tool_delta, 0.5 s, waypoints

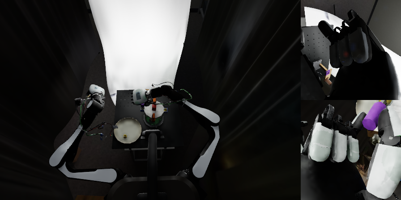R -40 960 586, -3 97 -25, 99 0 -10, 21, tips 39 95 68, 43 51 75, 23 76 1, 39 72 -12, 53 71 -25. L -353 940 587, 0 100 0, -4 0 100, 27, tips 33 -100 76, 36 -50 82, 15 -76 10, 30 -76 -4, 44 -76 -15. Camera 1157, 1 84 54, 100 -1 0

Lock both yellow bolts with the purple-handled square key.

R501500501508501532479t500500500i500500500m500500500r500500500 L496500500500500502506t500500500i500500500m500500500r500500500
